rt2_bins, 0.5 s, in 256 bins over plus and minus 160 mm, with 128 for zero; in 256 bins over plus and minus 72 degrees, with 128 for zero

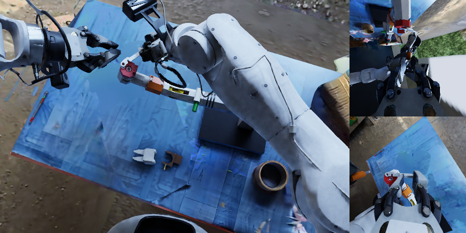R 589 122 247, 30 64 -71, 78 -59 -20, 22. L 528 173 320, 39 -72 -57, 91 38 15, 10. Camera 232 -15 857, 30 5 -95, 17 -98 0

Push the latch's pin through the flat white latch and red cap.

0 127 129 124 133 133 134 254 132 118 103 130 128 131 255
